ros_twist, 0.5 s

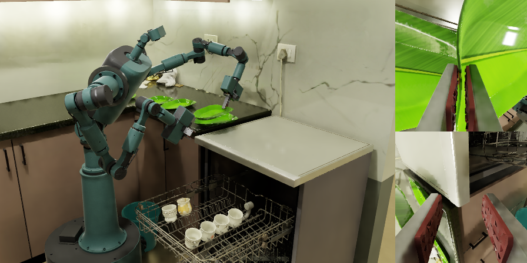R 317 -65 52, 43 66 -61, -49 -40 -78, 29. L 456 246 92, -31 -50 -80, -42 -69 59, 4. Camera 520 -1715 671, -10 93 -34, 99 10 0

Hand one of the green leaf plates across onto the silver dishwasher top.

right_twist: {linear: {x: 0.030, y: 0.071, z: 0.145}, angular: {x: 0.08, y: -0.42, z: 0.30}}
right_gripper: {position: 0.029}
left_twist: {linear: {x: 0.024, y: -0.044, z: -0.002}, angular: {x: 0.00, y: 0.00, z: 0.05}}
left_gripper: {position: 0.000}
